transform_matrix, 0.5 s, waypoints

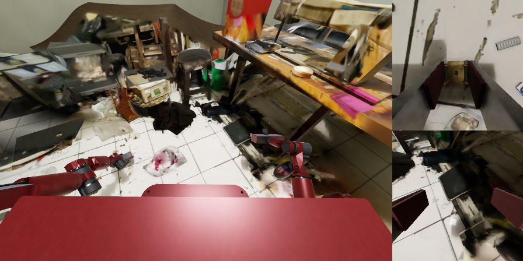R 627 -427 321, 73 0 -69, 0 -100 0, 92. L 572 578 17, 33 21 -92, 56 -83 1, 30. Base. Camera 96 -1 1050, 61 0 -79, 1 -100 1
right matrix: 0.687 -0.001 0.727 0.627 0.002 -1.000 -0.003 -0.427 0.727 0.004 -0.687 0.321; gripper: 0.092
left matrix: 0.758 0.564 0.327 0.572 0.525 -0.826 0.207 0.578 0.387 0.014 -0.922 0.017; gripper: 0.030
base: 0.000 0.000 0.000

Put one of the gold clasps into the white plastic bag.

right matrix: 0.683 -0.005 0.731 0.627 0.000 -1.000 -0.007 -0.427 0.731 0.005 -0.683 0.320
left matrix: 0.759 0.567 0.320 0.573 0.527 -0.824 0.210 0.576 0.382 0.010 -0.924 0.017; gripper: 0.015
